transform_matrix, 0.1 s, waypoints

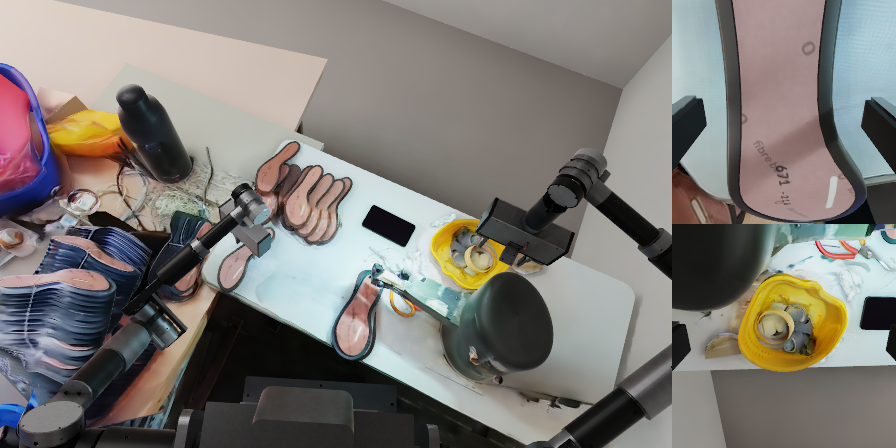R 430 -374 404, 1 1 -100, 41 91 1, 82. L 524 236 61, -12 10 -99, -63 -78 0, 64. Camera 67 -25 1356, 39 1 -92, 6 -100 2
right matrix: -0.914 0.406 0.014 0.430 0.406 0.914 0.006 -0.374 -0.011 0.012 -1.000 0.404; gripper: 0.082
left matrix: 0.767 -0.631 -0.119 0.524 -0.623 -0.776 0.099 0.236 -0.155 -0.002 -0.988 0.061; gripper: 0.064

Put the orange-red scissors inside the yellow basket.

right matrix: -0.702 0.712 0.007 0.469 0.712 0.702 -0.007 -0.352 -0.010 0.000 -1.000 0.384
left matrix: 0.770 -0.627 -0.117 0.525 -0.620 -0.779 0.098 0.226 -0.153 -0.002 -0.988 0.101
